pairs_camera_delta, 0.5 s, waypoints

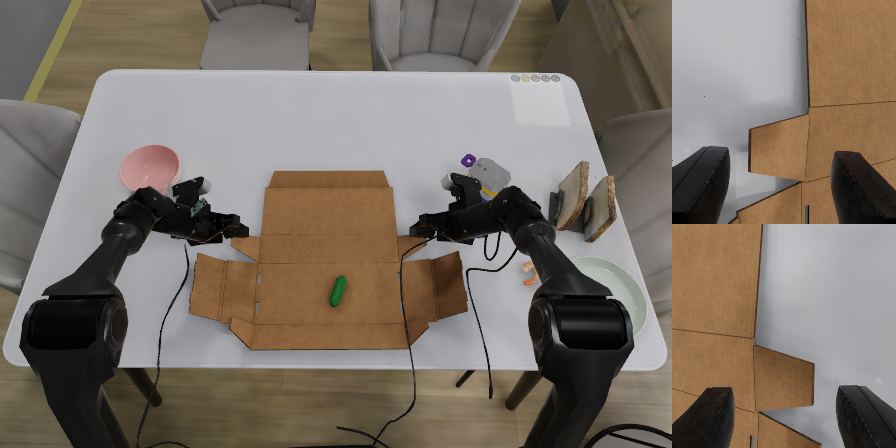R 189 19 946, -47 19 86, 88 17 44, 50. L -215 22 944, 46 19 87, 89 -17 -43, 49. Camera 896, 1 -49 -87

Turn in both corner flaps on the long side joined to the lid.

R: position x=-32 y=+5 z=+15 rotation rx=-0.1 ry=-0.5 rz=-1.1 grip=+1 | L: position x=+32 y=+5 z=+18 rotation rx=-0.5 ry=+0.5 rz=+0.8 grip=+1
